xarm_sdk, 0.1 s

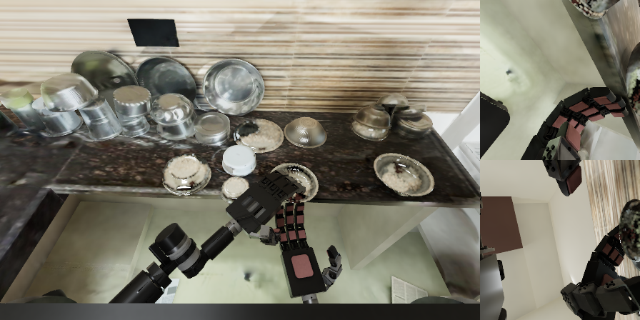R 384 -232 9, 64 -67 39, 54 75 39, 116, tips -34 85 168, 65 206 223, 63 234 199, 60 253 166. L 469 -118 -26, -21 -94 -29, -97 15 20, 117, tips -33 -91 164, 59 -218 211, 52 -244 186, 52 -261 152. Base. Camera 110 1 685, 66 1 -75, 0 -100 -1
right.set_servo_cartesian([383.7, -231.6, 9.3, 44.6, 56.7, 3.3])
right.set_gripper_position(843)
right.move_thumb(-34.3, 84.9, 168.2)
right.move_index(64.8, 205.9, 222.9)
right.move_middle(63.1, 233.9, 198.6)
right.move_ring(60.4, 252.7, 166.4)
left.set_servo_cartesian([469.3, -118.3, -26.1, 144.6, -69.3, -65.3])
left.set_gripper_position(818)
left.move_thumb(-33.3, -91.3, 164.2)
left.move_index(58.7, -217.8, 211.0)
left.move_middle(52.4, -244.3, 185.8)
left.move_ring(52.0, -260.8, 152.1)
base.move(0.0, 0.0, 0.0)

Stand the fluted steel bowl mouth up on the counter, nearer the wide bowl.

right.set_servo_cartesian([382.9, -234.6, 9.5, 44.5, 56.7, 3.3])
right.set_gripper_position(841)
right.move_thumb(-34.5, 84.8, 168.3)
right.move_index(65.3, 205.5, 222.4)
right.move_middle(64.0, 234.0, 198.7)
right.move_ring(60.9, 252.8, 166.5)
left.set_servo_cartesian([480.4, -120.0, -23.3, 144.5, -68.3, -62.8])
left.set_gripper_position(817)
left.move_index(58.2, -217.7, 211.0)
left.move_middle(53.2, -244.2, 185.6)
left.move_ring(52.3, -260.2, 151.6)
base.move(0.2, 0.2, 0.0)
